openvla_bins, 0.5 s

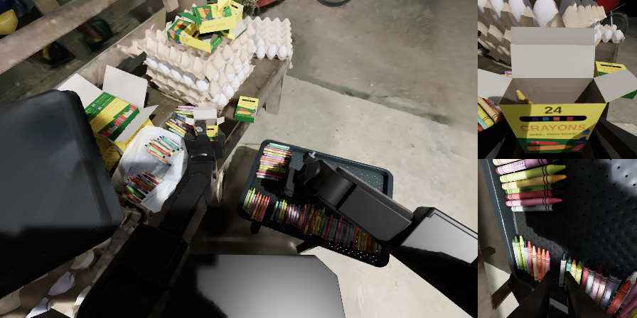R 144 103 648, -36 37 86, 88 44 18, 16. L -101 -88 675, -3 -72 69, 100 -2 2, 70. Base. Camera 596, 1 -50 -86

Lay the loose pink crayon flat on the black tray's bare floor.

85 160 137 122 127 138 41 128 128 128 128 128 128 164 128 128 128
